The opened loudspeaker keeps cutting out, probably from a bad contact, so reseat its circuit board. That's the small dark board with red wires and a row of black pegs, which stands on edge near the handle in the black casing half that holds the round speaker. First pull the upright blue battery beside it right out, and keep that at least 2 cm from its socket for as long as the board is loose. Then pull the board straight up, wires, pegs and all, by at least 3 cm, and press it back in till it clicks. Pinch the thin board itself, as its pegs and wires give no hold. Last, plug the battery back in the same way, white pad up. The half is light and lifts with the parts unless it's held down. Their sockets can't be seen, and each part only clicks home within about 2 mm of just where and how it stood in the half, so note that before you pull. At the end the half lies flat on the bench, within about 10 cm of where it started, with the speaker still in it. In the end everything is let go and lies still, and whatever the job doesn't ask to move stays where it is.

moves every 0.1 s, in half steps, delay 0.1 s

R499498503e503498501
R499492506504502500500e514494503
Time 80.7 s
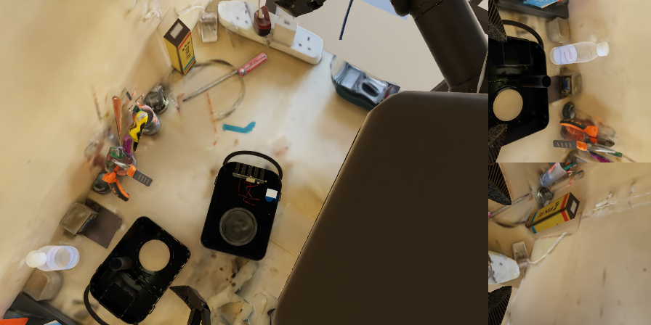C579 R510691376419558506511505599095e593645292 L452716227438557554565499576095e547628146

R496484509509504499500e526490505
R494480506509502499500e539482509
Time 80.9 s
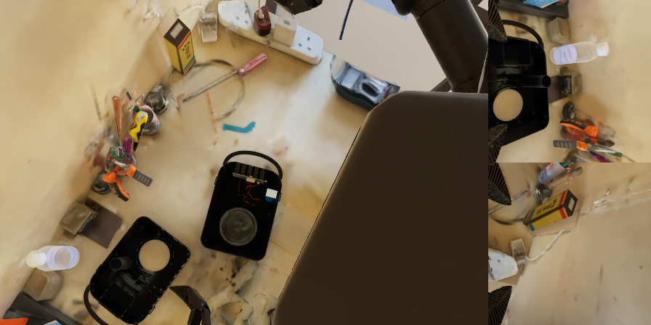C579 R510690377419558509513503599095e595645293 L452716227438557554565499576095e547628146

R489478502512502500500e549476515
R487478494512502497500e559470515
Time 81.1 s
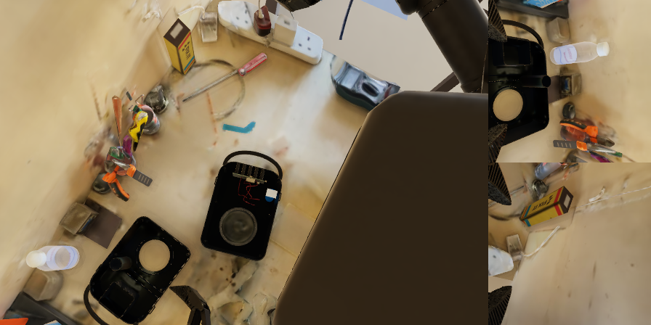C579 R508687378419557513515499599095e599643294 L452716227438557554565499576095e547628146

R485484479510502496500e563462518
R482488464507500496500e565456521
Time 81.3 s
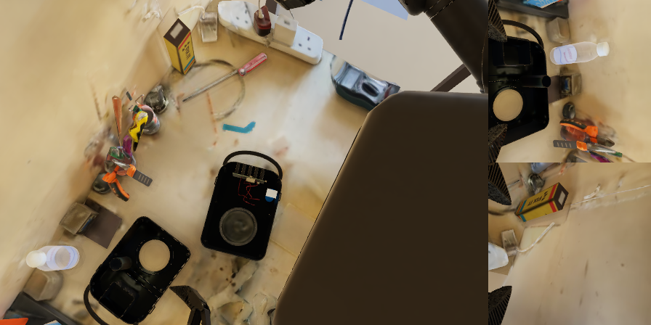C579 R506684378419556517517495598095e605640295 L452716227438557554565499576095e547628146

R485500446501500494500e564450524
R488508430498498492500e562446525
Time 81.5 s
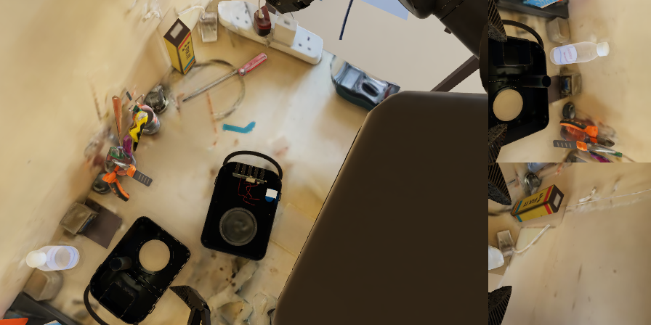C579 R504683375420556519518493598095e611636298 L452716227438557554565499576095e547628146

R495520412495498489500e558444525
R502528400493498488500e553442526
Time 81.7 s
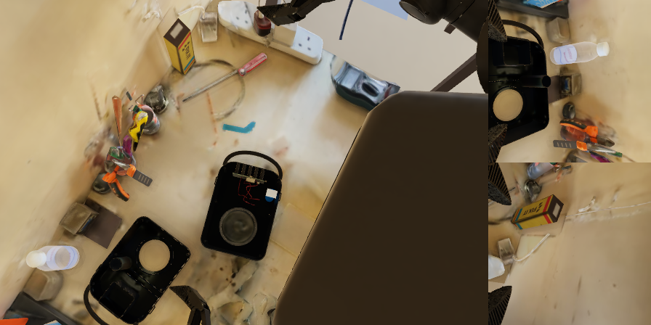C579 R503683368421558519519493598095e617630300 L452716227438557554565499576095e547628146

R512536389489496486500e547442527
R522540390487498482500e538446528
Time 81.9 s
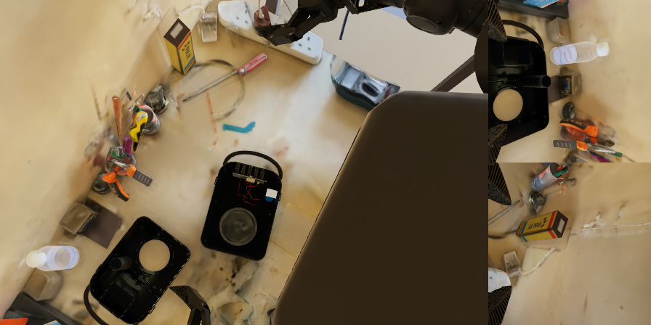C579 R503686358423561518519495598095e622625303 L452716227438557554565499576095e547628146

R528538393487498482500e530450526
R533534400490496483500e525456525
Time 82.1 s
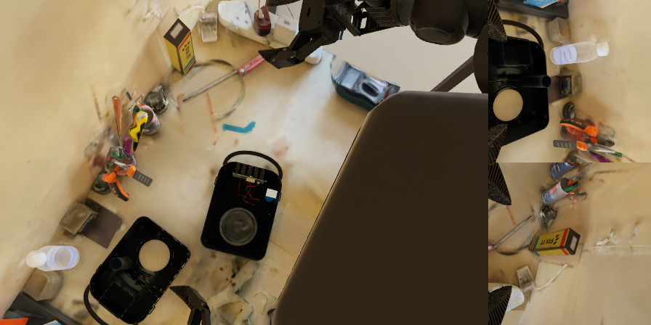C579 R505689348427566515520499598095e625620305 L452716227438557554565499576095e547628146

R534528414491496485500e519462519
R527520434491496489500e512472516
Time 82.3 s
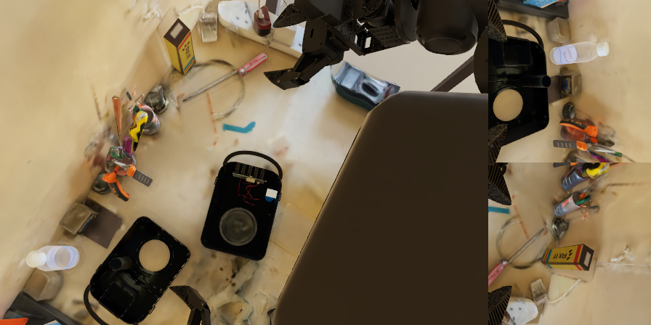C579 R508692339431571513519501598095e628615307 L452716227438557554565499576095e547628146

R517514459495498491500e506484510
R510508482e502494503
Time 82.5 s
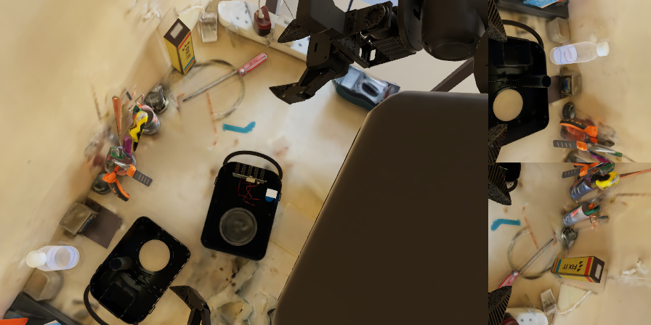C579 R510694333433574510518503598095e629613309 L452716227438557554565499576095e547628146

R502500492
hold
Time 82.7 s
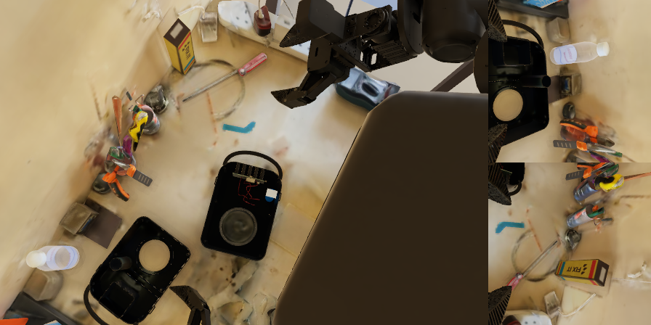C579 R510694332434574510518503598095e629613309 L452716227438557554565499576095e547628146

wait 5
R501506478501500497494 L520500518497512499500
R501512455499502494494 L540500534496522498500
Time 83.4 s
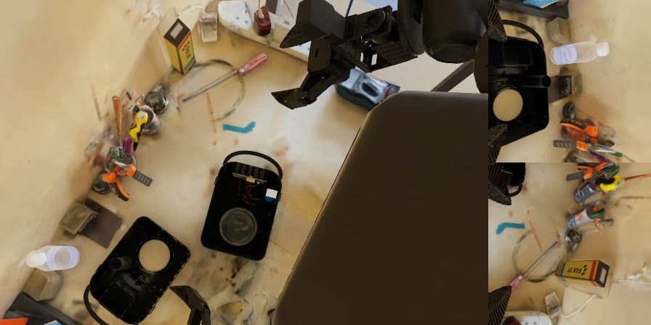C579 R511695331434575510518503598094e629613309 L453716227439557555566500575095e547628146

R497518419496502490485 L559498550496532498490e463490462
R494518403498504489487 L571500558494538499490e456492459
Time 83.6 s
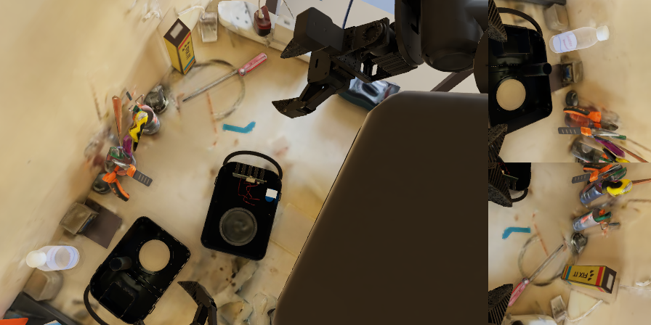C579 R512697326438577511519502598090e628614308 L457716231444558559573500568095e545627144

R491520390497502488480 L574500560493540497486
R490520391497502488486 L572496564495538496490
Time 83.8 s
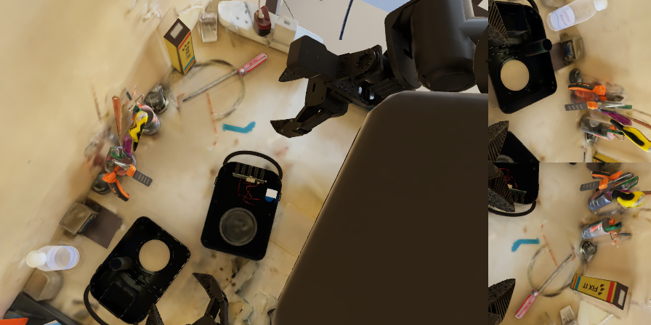C579 R512700316442581512521501598080e627618305 L465716237454560565582501557088e540627140

R486520393496504490479 L570496565496538498487
R488524392495504491485 L573498565496538498491
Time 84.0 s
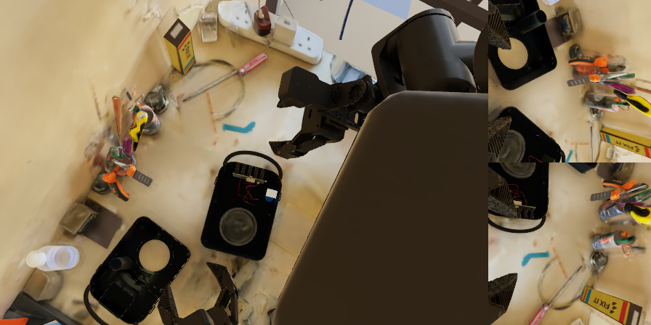C579 R512703303448584512523500597066e623624299 L475716244466563570591501542079e536628138

R491528393496502490478 L574500567494538499486
R492532395498502489484 L576500571494540499489
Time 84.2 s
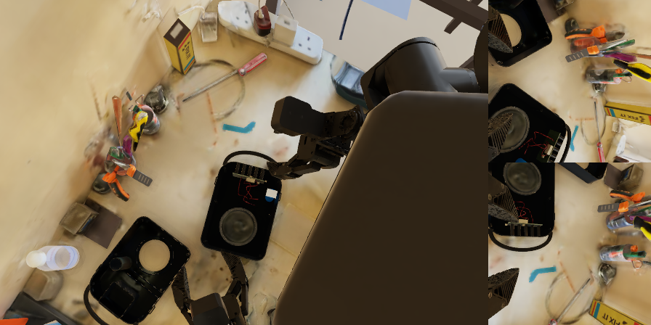C579 R512705295450586512524500597057e621628294 L481717249474564572594501533074e533629138

R491534409498502492482 L569504566496536498487
R491536424496502493488 L559508558497532499491
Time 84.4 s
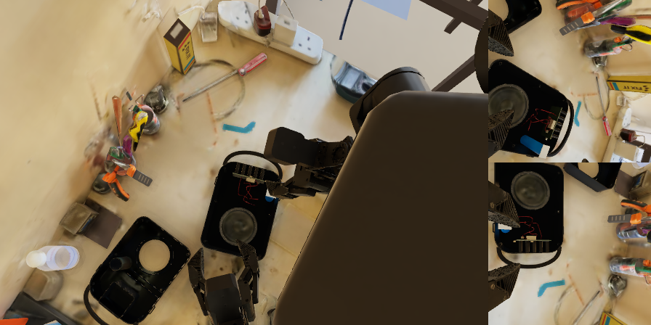C579 R512709285454588513524499597045e618631289 L489718256485566573598501519067e529631140

R495540458498502497493 L534526533499518498494
R495542484 L512542512
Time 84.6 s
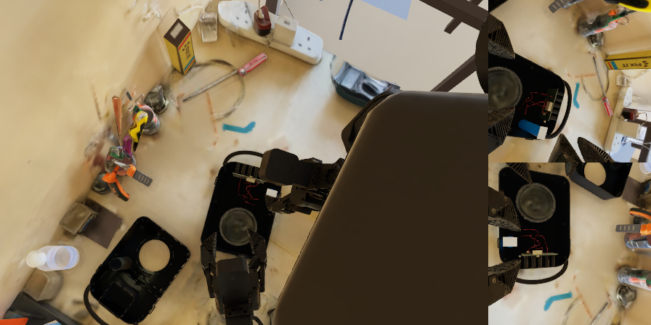C579 R511713278456589512526500597037e616633285 L494720261493567574600500509060e526635142

R499526498 L501530502
R500510500 L501510502
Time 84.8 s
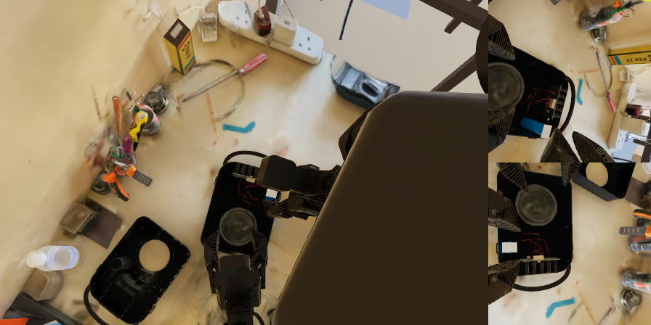C579 R511716278456589512526500597037e615634285 L495723261494567574600500508060e525636143

hold
hold
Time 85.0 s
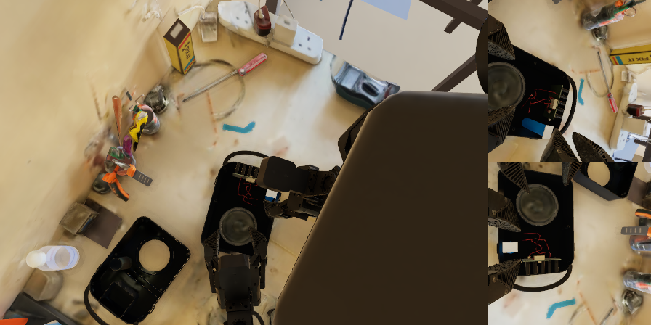C579 R512717278456589512526500597037e615634285 L495724261494567574600500508060e525636144

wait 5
R503518501 L502518515
R507536503 L504536533
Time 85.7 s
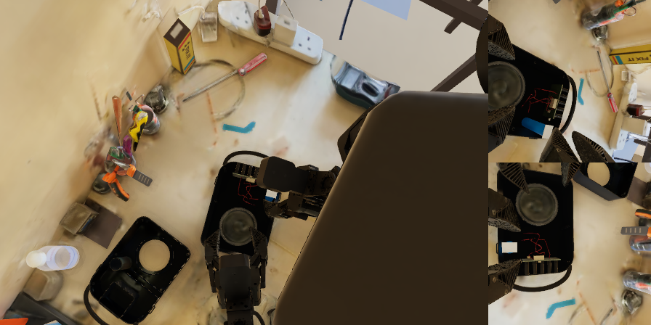C579 R511717278456589512526500597037e615634285 L495724262494567574600500508060e525636144

R511550503 L505552539501498502500
R508554502 L502560538
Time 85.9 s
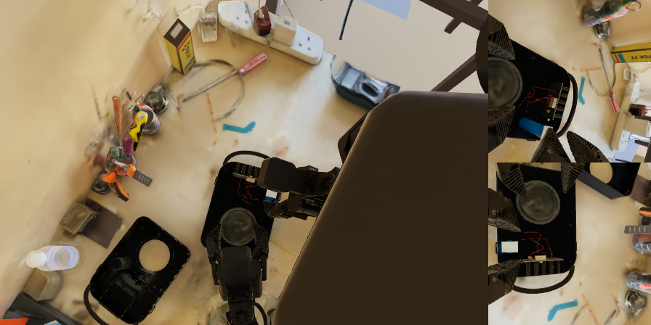C579 R512722278456589512526500597037e615634286 L495728266494567574600500509060e525639148

R506550501 L504550521
R503542501 L497532507
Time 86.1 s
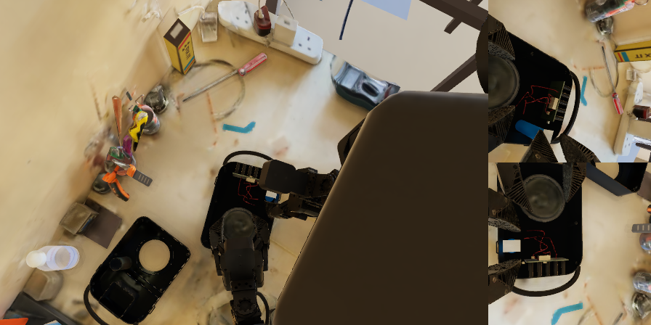C579 R512727278456589512526500597037e614634286 L496734269493566574600500510060e525642153

R500530500500498500490 L497520499
R500520500500498500490 L499514498
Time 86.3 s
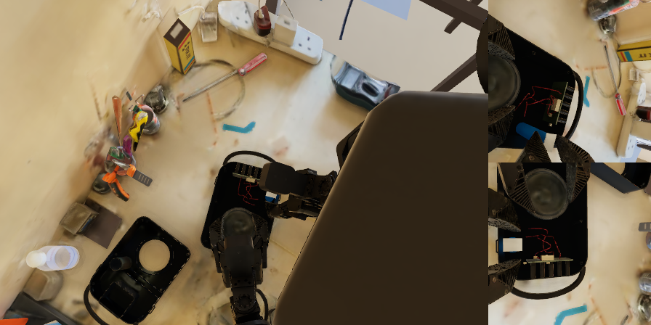C579 R513731278456589512525500597036e613635287 L496737269493566574600500510060e525643155

R500508500500500500466 L500506500
R500502500499500498470
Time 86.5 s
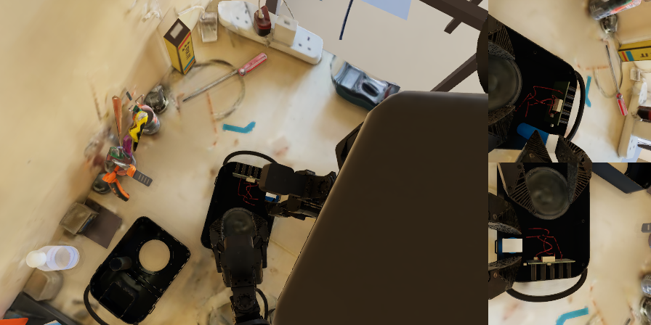C579 R513733278456589512525500597024e613635287 L496738270493566575600500509060e524643155

R500500500500500500481 L501502497
R500500500500500500482 L501502497
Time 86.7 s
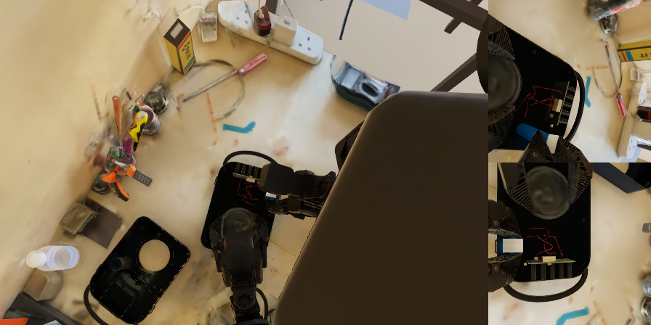C579 R513733278456589512524500597019e613636287 L496738270493566575600500509060e524643155

R500500500500502500482 L500504496
L500504496
Re500500507 L501502497
Re500500507 L501502497
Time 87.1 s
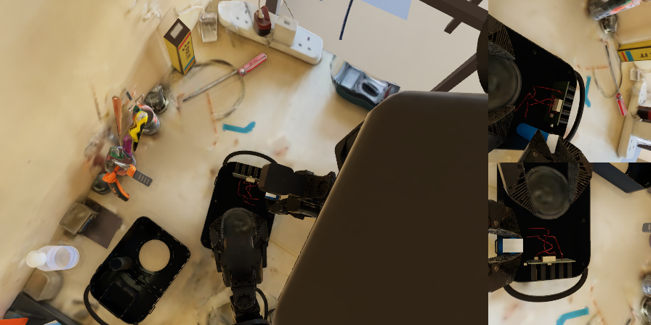C579 R513733278456589512525499597019e613636287 L496738270493566575600500509060e524643155

L500504496
L500504496
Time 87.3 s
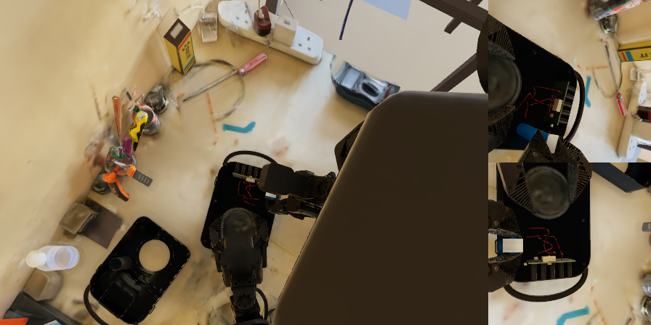C579 R513733278456589512525499597019e612636288 L496738270493566575600500509060e524643155

L501502497
L501502497
L500504496
L500504496
L501502497
L501502497
L500504496
L500504496
R500498500 L500504496
L500506493
R500496500 L500506493
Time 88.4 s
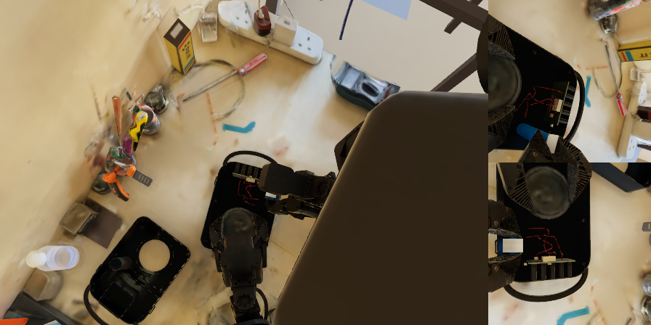C579 R513733278456589512525500597019e612636288 L496738270493566575600500509060e524643155

R500494500 L499506494
R500490500 L499504494
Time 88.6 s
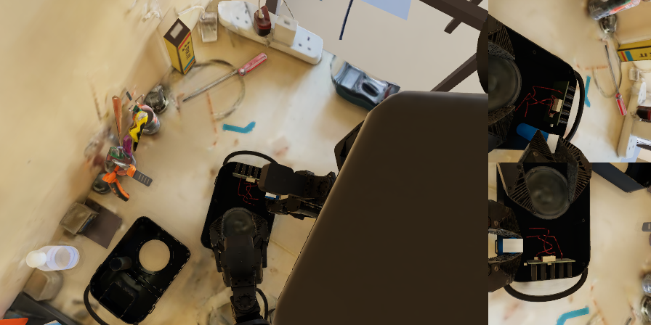C579 R513732278456589512525499597019e613636288 L496738270493566575600500509060e524643155

R500488500 L499504494
R500470500 L499506494
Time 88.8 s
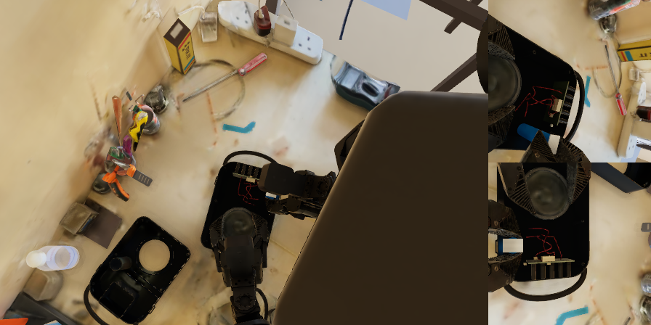C579 R513731278456589512525499597019e613635288 L496738270493566575600500509060e524643155

R500460500 L499506494
R498462501 L499504494
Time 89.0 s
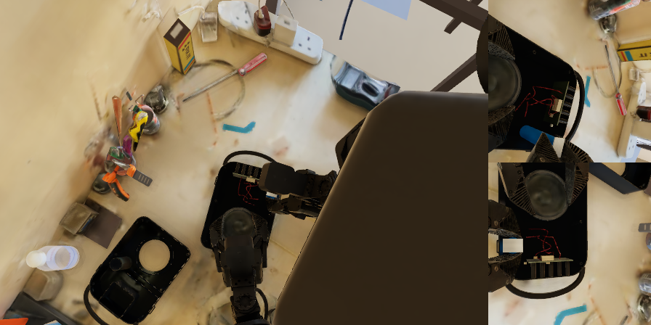C579 R513728278456589512525499597019e613635288 L496738270493566575600500509060e524643155

R500470500 L500504496
R500474500 L500504496
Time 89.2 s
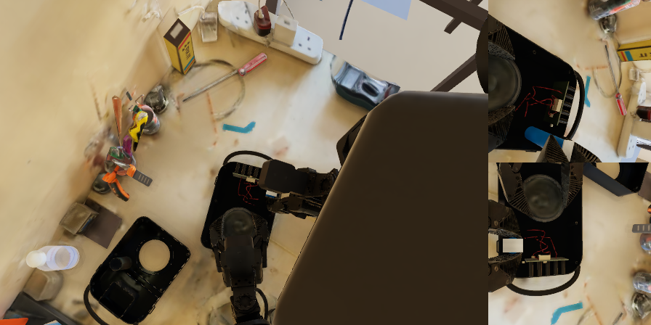C579 R512725278456589512525499597019e614634288 L496738270493566575600500509060e524643155

R500478500 L500504496e488500496
R500482500 L500502496e488500496
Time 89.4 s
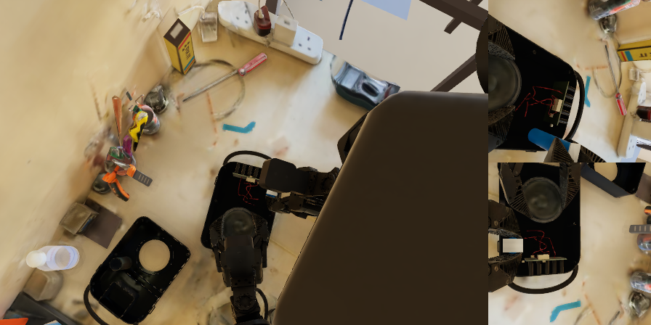C579 R512722278456589512525499597019e615634288 L496738270493566575600500510060e524643155

R500486500 L501502497
R500486500
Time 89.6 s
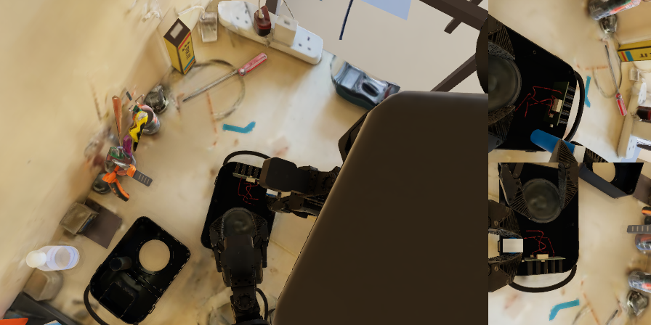C579 R512721278456589512525499597019e615634288 L496738270493566575600500510060e523643155

R500486500
R500486500 L499502498
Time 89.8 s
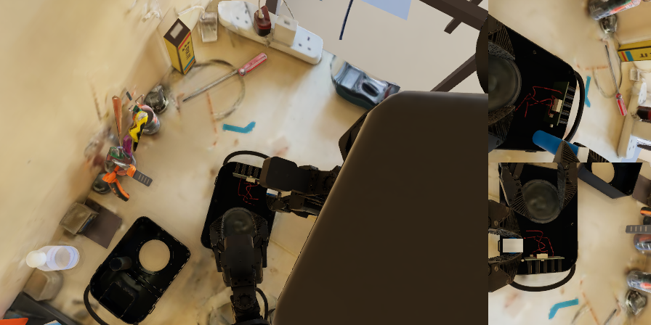C579 R513720278456589512525499597019e615633287 L496738270493566575600500510060e523643155

R500490500
R500494500
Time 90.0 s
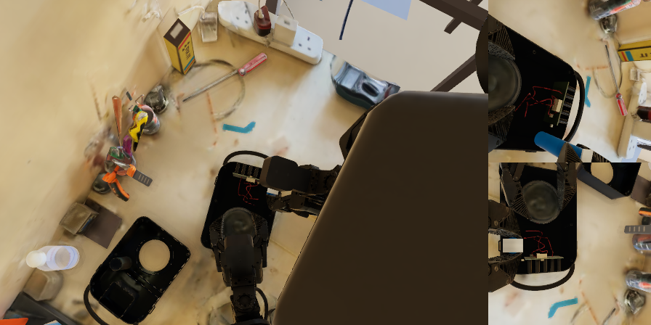C579 R513718278456589512525499597019e615633287 L496738270493566575600500509060e523643155

hold
hold
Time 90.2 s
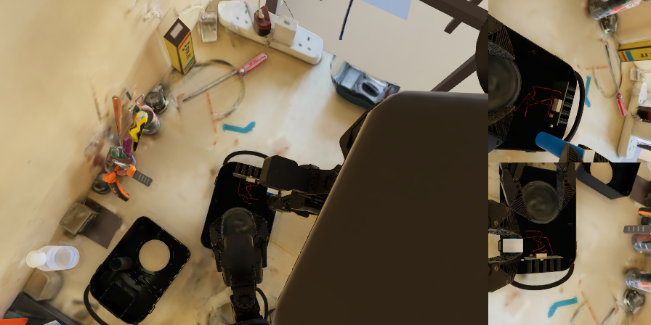C579 R513718278456589512525499597019e616633287 L496738270493566575600500509060e523643155

hold
R523498502
R546498507
R575510511499498498490
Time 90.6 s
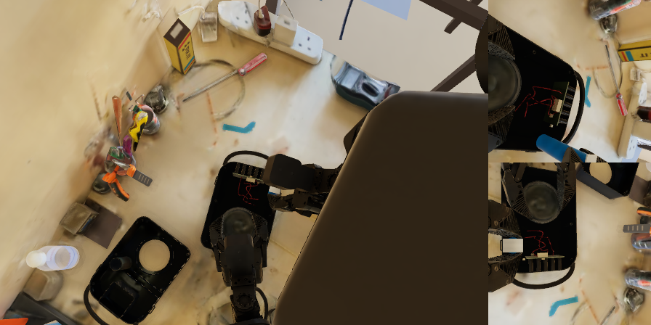C579 R516717279455589512526500597019e619630289 L496738270493566575600500509060e523643155

R585518511
R566548509
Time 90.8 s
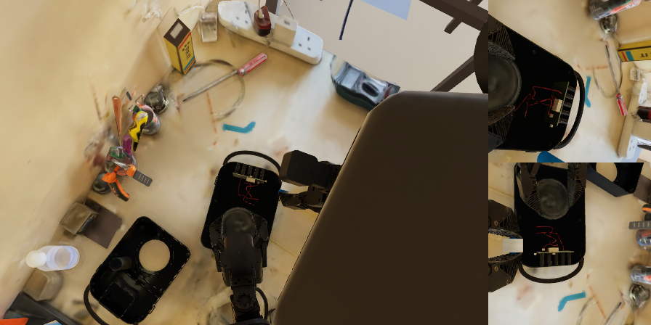C579 R521718280455588511526501597019e623626291 L496738270493566575600500509060e523643155

R542574503
R519566500
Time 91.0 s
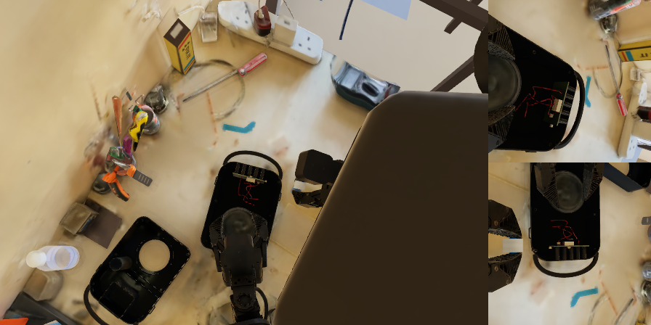C579 R528726281456589511525500597019e625623293 L496738270493566575600500509060e523643155

R506548501
R496530500
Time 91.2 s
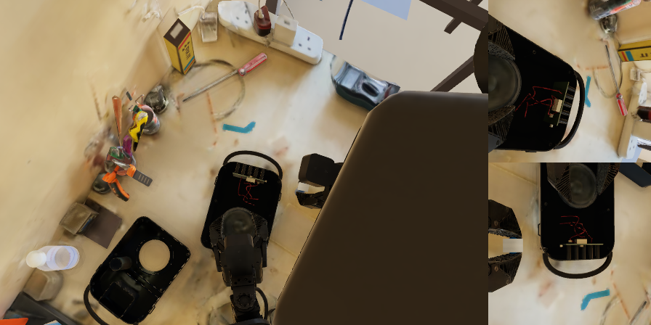C579 R529730281456589511525500597019e625624293 L496738270493566575600500509060e523643155

R496520500
R494508499501498502514
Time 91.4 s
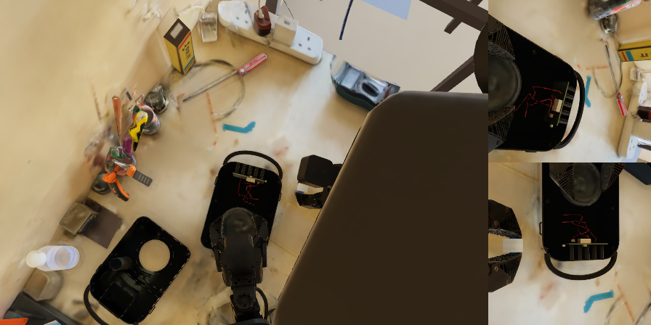C579 R529733281456589511525500597019e624625292 L496738270493566575600500509060e523643155

R496502498
hold
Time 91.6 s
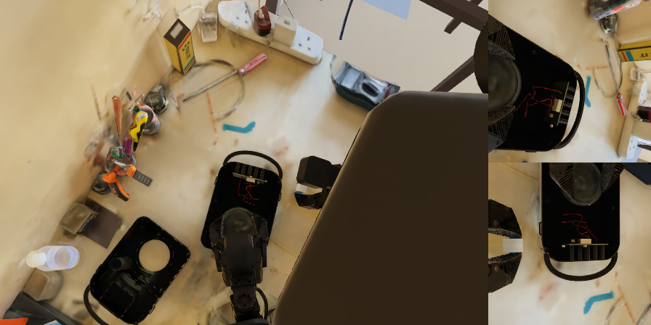C579 R529733281456589511525500597023e623626292 L496738270493566575600500509060e523643155

R498500501500500500495
R498500501500500500492
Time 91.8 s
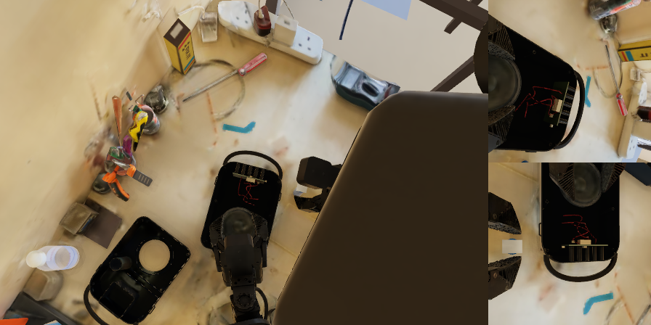C579 R529733281456589511524500597029e623626292 L496738270493566575600500509060e523643155

R500500500500500500493
hold
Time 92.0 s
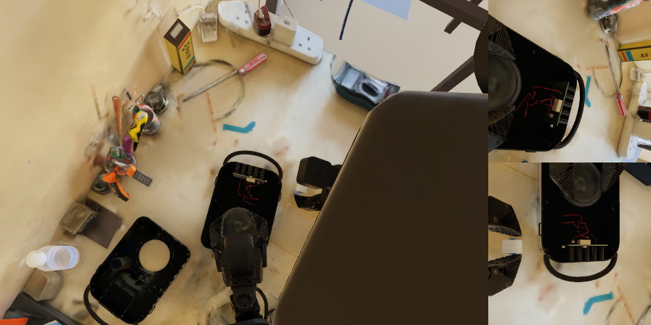C579 R529733281456589511524500597024e623626292 L496738270493566575600500509060e523643155

hold
hold
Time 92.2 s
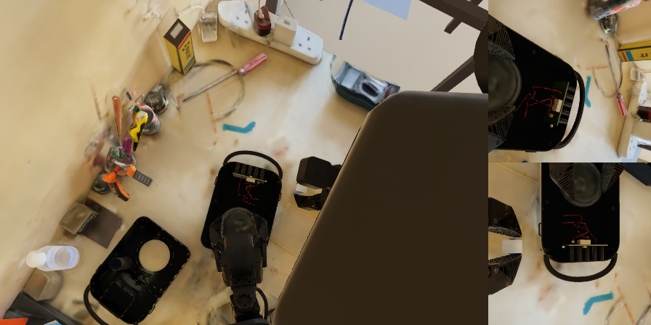C579 R529733281456589511524500597022e623626292 L496738270493566575600500509060e523643155

hold
R498500501500500500514
R498500501500500500514
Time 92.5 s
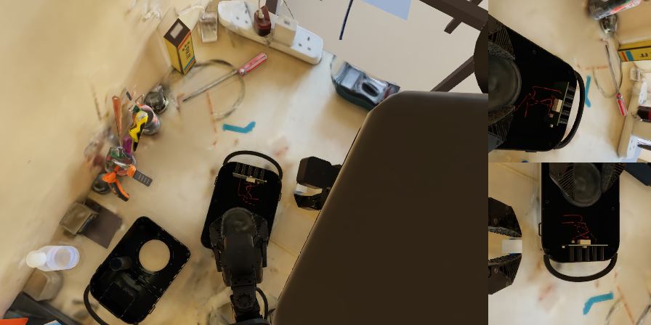C579 R529733281456589511524500597024e623626292 L496738270493566575600500509060e523643155

R498500501500500500510
hold
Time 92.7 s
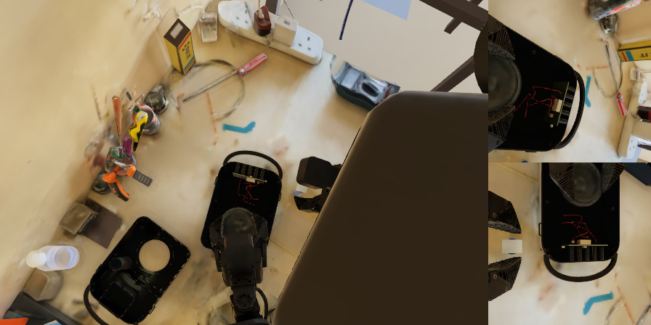C579 R529733281456589511524500597033e623626292 L496738270493566575600500509060e523643155

hold
hold
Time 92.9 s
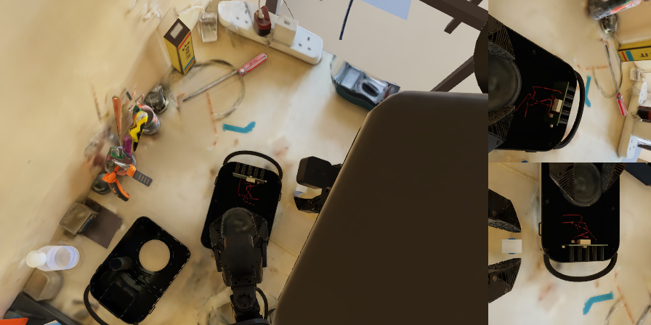C579 R528733281456589511524500597035e623625292 L496738270493566575600500509060e523643155

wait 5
R500476500
R500450500
R480448505500500500495
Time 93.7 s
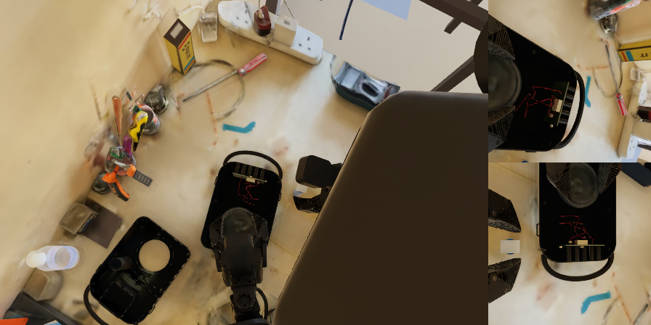C579 R528730281456589511525500597035e624625292 L496738270493566575600500509060e523643155

R460458511500500500495
R425478523501502502486
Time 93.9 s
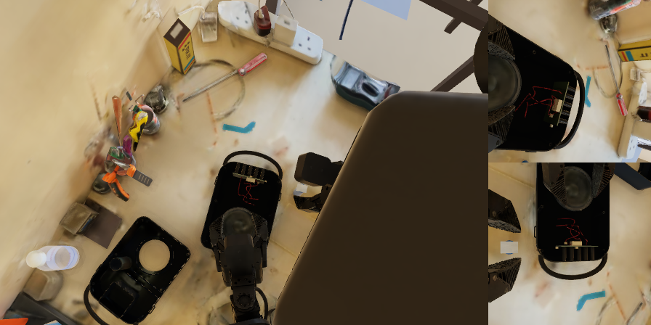C579 R526726281457590511524500597033e624625293 L496738270493566575600500509060e523643155

R403494529502502503488
R411506527502502503487
